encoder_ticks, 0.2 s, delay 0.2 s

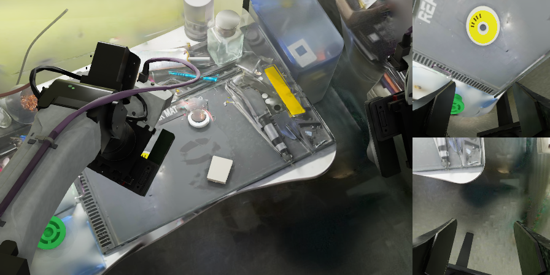R joints -7 71 63 -50 -12 -18, 285 -259 174, 55 15 -83, 26 -97 0, 75. L joints -19 103 76 -54 3 15, 314 141 73, 13 -11 -98, -57 -82 1, 76. Camera 53 35 806, 39 -4 -92, -11 -99 0
1971,2851,2765,1478,1909,1840,75,1829,3223,2915,1439,2088,2224,76

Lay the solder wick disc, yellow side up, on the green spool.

1971,2851,2765,1478,1909,1840,75,1805,3298,3000,1472,2076,2147,77
